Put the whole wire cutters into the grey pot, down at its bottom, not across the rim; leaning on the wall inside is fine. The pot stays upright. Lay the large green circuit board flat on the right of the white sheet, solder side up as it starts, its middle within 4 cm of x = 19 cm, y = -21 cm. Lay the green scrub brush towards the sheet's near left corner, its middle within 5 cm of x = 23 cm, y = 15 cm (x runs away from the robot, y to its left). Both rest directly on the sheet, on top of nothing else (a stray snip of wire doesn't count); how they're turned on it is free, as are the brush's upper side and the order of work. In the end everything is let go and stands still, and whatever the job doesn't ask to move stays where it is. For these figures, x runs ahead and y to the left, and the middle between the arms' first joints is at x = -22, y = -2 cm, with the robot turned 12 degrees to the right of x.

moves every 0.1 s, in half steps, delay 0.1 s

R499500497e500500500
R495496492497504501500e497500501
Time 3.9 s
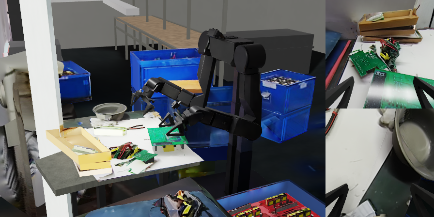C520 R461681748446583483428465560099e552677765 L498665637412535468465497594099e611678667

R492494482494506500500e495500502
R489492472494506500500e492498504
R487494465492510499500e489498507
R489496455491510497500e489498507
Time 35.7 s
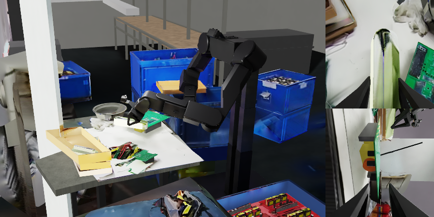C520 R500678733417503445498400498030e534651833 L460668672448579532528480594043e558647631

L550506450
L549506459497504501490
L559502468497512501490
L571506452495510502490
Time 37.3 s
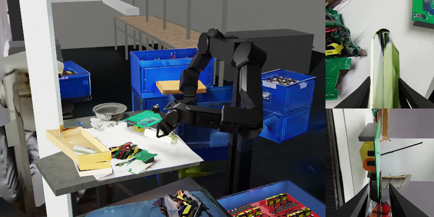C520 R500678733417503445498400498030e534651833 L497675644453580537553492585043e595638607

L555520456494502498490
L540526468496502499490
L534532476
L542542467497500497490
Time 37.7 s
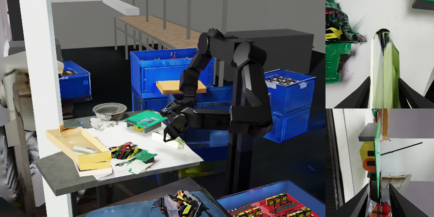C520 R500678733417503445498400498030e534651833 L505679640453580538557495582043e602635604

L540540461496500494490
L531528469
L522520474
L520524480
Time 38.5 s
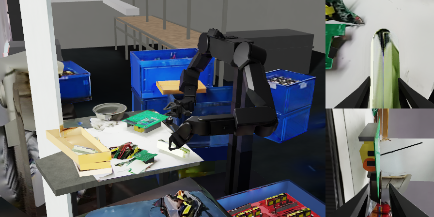C520 R500678733417503445498400498030e534651833 L510687634455582536558496582043e606634604

L513524494
L512522496
L511518498
L511516498
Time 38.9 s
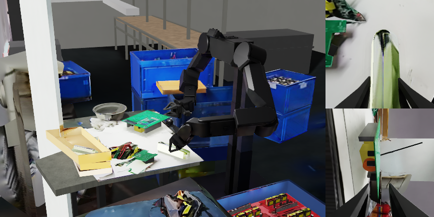C520 R500678733417503445498400498030e534651833 L510688633454581536557496582042e606634604

L511516498
L511516498
L511514500
L511512500
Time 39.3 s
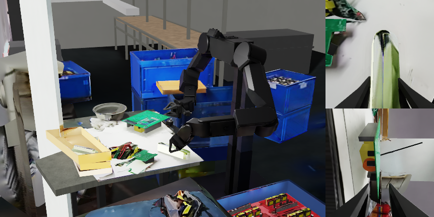C520 R500678733417503445498400498030e534651833 L510688633454581536557496582042e606634604

L510512502
L508510501
L508510501
L508510501
L508510501
L508510501
L506510500
L508510501
L508510501
L506510500
L508510501
L508510501
L508510501499500497534
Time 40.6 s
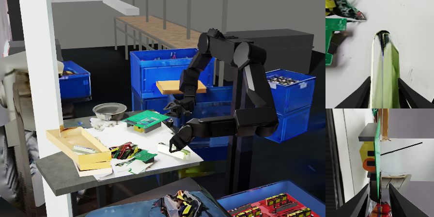C520 R500678733417503445498400498030e534651833 L510688633454581536557496582042e607635604

L508510501499500497535
L506508502501502498530
L489486500500502504510
L483480494
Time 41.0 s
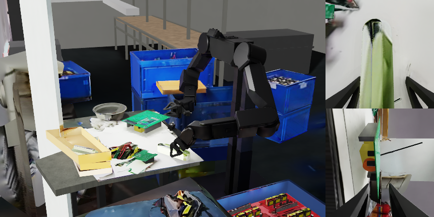C520 R500678733417503445498400498030e534651833 L514692634457583536557494582074e608635605

L485484494
L487484495
L498456493
L510432489
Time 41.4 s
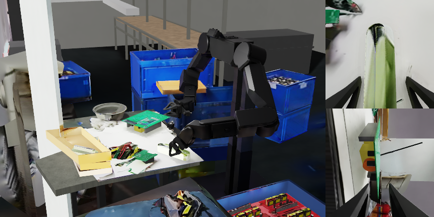C520 R500678733417503445498400498030e534651833 L513690634457582538557492582074e608633604

L515410482496502505500
L514402480495502507500
L507436492496502505500
L501470498496502505500
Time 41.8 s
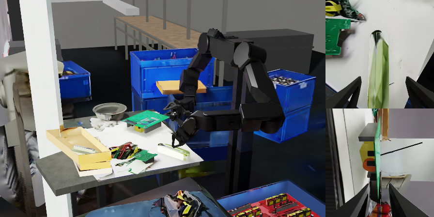C520 R500678733417503445498400498030e534651833 L516676630456582536556494582074e611628601

L499488504
L500490506
L500490506
L500490506
L499492502
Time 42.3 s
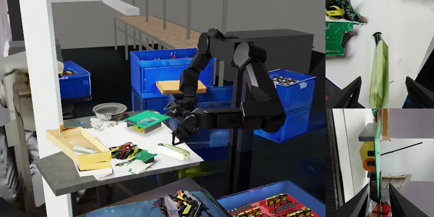C520 R500678733417503445498400498030e534651833 L516675631456582536557494582074e612626600

hold
hold
hold
hold
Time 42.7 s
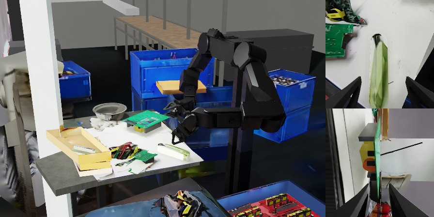C520 R500678733417503445498400498030e534651833 L515675631456582536557494582074e612626600

hold
hold
hold
hold
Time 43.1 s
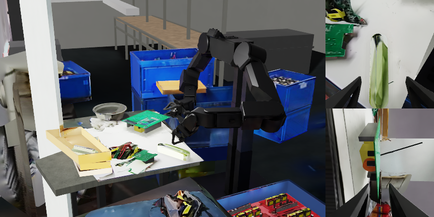C520 R500678733417503445498400498030e534651833 L515675631456582536557495582074e612626600

hold
hold
hold
hold
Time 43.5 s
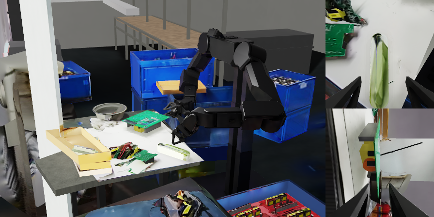C520 R500678733417503445498400498030e534651833 L516675631456582536557495582074e612626600

hold
hold
hold
hold
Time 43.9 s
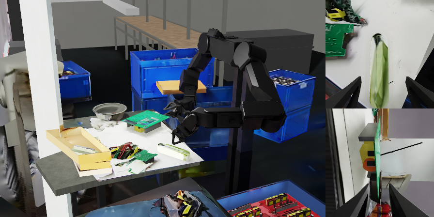C520 R500678733417503445498400498030e534651833 L516675631456582536557495582074e612626600

done
